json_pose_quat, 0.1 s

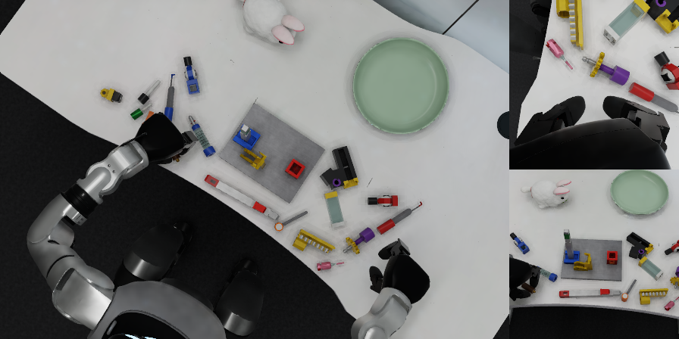R 288 -282 69, 1 34 -94, 100 -2 0, 19, tips -10 62 133, -10 90 131, -47 33 64. L 276 184 28, -9 -15 -98, 85 -52 0, 15, tips 4 71 122, 6 92 129, 44 39 55. Camera 242 -26 1392, 6 4 -100, 50 -87 0
{"right": {"position": [0.288, -0.282, 0.069], "rotation": [0.119, -0.703, -0.690, -0.125], "gripper": 0.019, "thumb": [-0.010, 0.062, 0.133], "index": [-0.010, 0.090, 0.131], "middle": [-0.047, 0.033, 0.064]}, "left": {"position": [0.276, 0.184, 0.028], "rotation": [0.042, 0.868, 0.489, -0.076], "gripper": 0.015, "thumb": [0.004, 0.071, 0.122], "index": [0.006, 0.092, 0.129], "middle": [0.044, 0.039, 0.055]}}

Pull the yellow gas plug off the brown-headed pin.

{"right": {"rotation": [0.119, -0.703, -0.690, -0.124], "gripper": 0.018}, "left": {"position": [0.276, 0.184, 0.021], "rotation": [0.043, 0.867, 0.490, -0.075], "gripper": 0.000, "thumb": [0.004, 0.070, 0.123], "index": [0.006, 0.093, 0.129]}}
